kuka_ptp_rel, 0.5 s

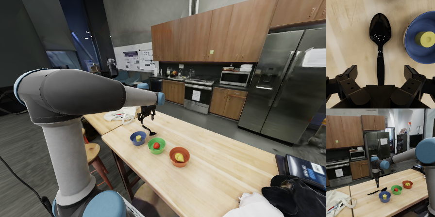R joints -170 -77 100 -113 -90 124, 523 228 104, 0 0 -100, -91 41 0, 85. Camera -36 -260 576, 77 46 -44, 50 -87 -5

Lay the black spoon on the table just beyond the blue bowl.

END
